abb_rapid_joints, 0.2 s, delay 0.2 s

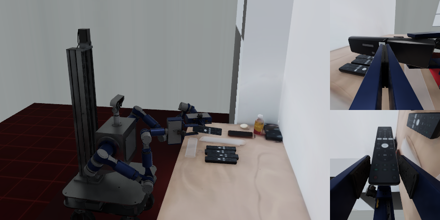R joints -36 102 84 -127 10 93 89, 593 -115 112, 92 39 -1, -1 0 -100, 42. L joints -154 -116 103 -81 -45 66 22, 635 -74 114, 36 -93 -1, -93 -36 0, 0. Torso joints 0. Base. Camera 771 -1820 856, -20 92 -34, 98 21 0
T_ROB_R: MoveAbsJ [-36.0,101.7,83.7,-127.1,10.1,92.6,89.1], vmax, fine, tool0;
T_ROB_R: g_MoveTo 41.6;
T_ROB_L: MoveAbsJ [-153.6,-116.0,102.6,-81.0,-44.8,66.0,22.2], vmax, fine, tool0;
T_ROB_L: g_MoveTo 0.0;
Set_torso [0.0];
Set_base [0.0,0.0,0.0];

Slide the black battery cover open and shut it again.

T_ROB_R: g_MoveTo 0.0;
T_ROB_L: MoveAbsJ [-153.6,-115.3,102.1,-81.5,-45.5,66.7,22.4], vmax, fine, tool0;
Set_base [-0.1,-0.1,0.0];
